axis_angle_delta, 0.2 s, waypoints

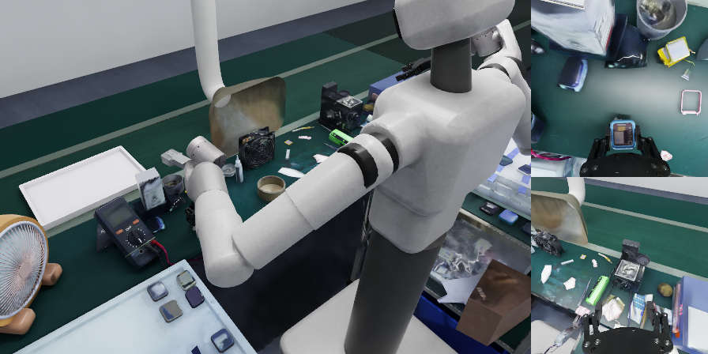R 359 -435 278, 76 30 -58, 37 -93 0, 70. L 432 349 37, 26 5 -97, 19 -98 0, 37. Camera -321 717 847, 60 -49 -63, -63 -77 0

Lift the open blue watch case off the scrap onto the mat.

left position: 2.2 -3.2 0.6; rotation: -0.73 -0.42 -0.54 0.6; gripper: 2.8
